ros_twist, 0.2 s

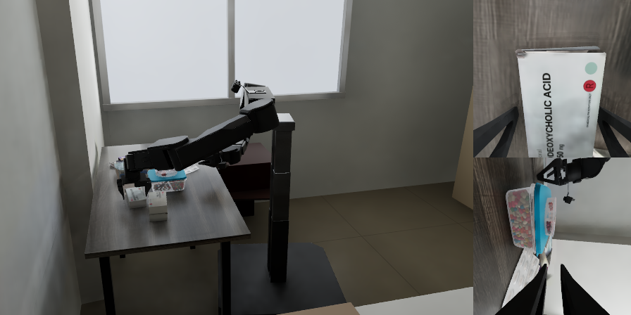R 378 -59 103, 97 24 -8, 7 6 100, 16. L 659 152 29, 6 -17 -98, -95 -31 -1, 93. Base. Camera 292 1880 829, -4 -94 -34, -100 5 0

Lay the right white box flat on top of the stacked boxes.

right_twist: {linear: {x: 0.000, y: 0.000, z: 0.000}, angular: {x: 0.00, y: 0.00, z: 0.00}}
right_gripper: {position: 0.017}
left_twist: {linear: {x: -0.001, y: 0.003, z: -0.003}, angular: {x: 0.01, y: 0.01, z: -0.02}}
left_gripper: {position: 0.088}
cmd_vel: {linear: {x: 0.000, y: 0.000}, angular: {z: 0.00}}
